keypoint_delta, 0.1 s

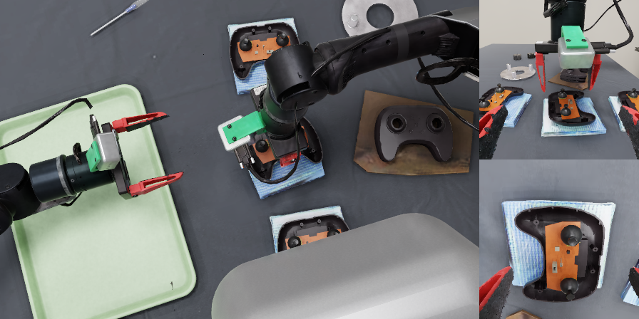R 57 911 247, -7 100 -3, -36 0 93, 87. L -109 858 213, 96 0 29, 29 0 -96, 87. Camera 1002, 0 98 22, 100 0 0

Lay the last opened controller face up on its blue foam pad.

R504479505503501500501499509 L500500500501500495499500504
